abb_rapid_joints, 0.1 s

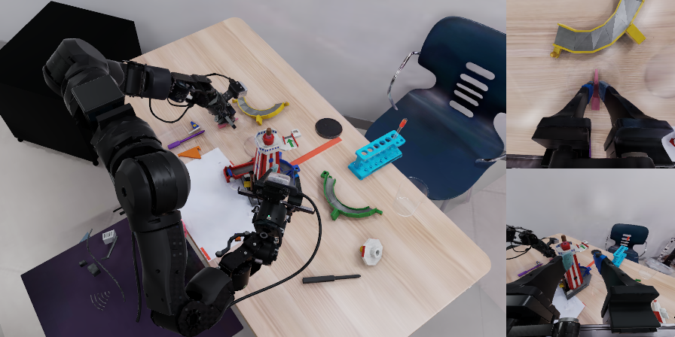R joints -20 45 -8 100 31 25 20, 294 -139 259, 78 63 0, 63 -78 -3, 34. L joints -37 -26 57 35 -58 5 29, 381 232 13, 44 1 -90, -3 -100 -2, 7. Camera -98 -572 1094, 33 47 -82, 83 -56 1
T_ROB_R: MoveAbsJ [-19.8,45.0,-7.5,100.1,30.8,25.1,20.4], vmax, fine, tool0;
T_ROB_R: g_MoveTo 34.4;
T_ROB_L: MoveAbsJ [-37.5,-26.1,56.7,35.4,-58.2,4.8,29.3], vmax, fine, tool0;
T_ROB_L: g_MoveTo 7.3;

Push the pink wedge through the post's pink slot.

T_ROB_R: g_MoveTo 34.9;
T_ROB_L: MoveAbsJ [-37.1,-27.5,56.4,38.1,-58.5,6.0,30.3], vmax, fine, tool0;
T_ROB_L: g_MoveTo 0.0;
